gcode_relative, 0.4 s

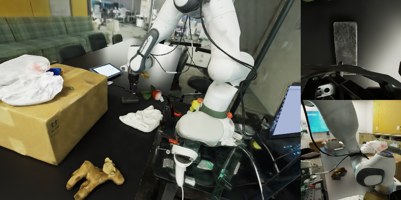R 497 -230 105, -1 -3 -100, -54 84 -2, 90. Camera 185 661 647, 16 -84 -52, -95 -28 16

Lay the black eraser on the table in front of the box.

G91 G1 X4.9 Y-18.5 Z-2.8 A-0.1 B-0.2 C0.0 S90.0
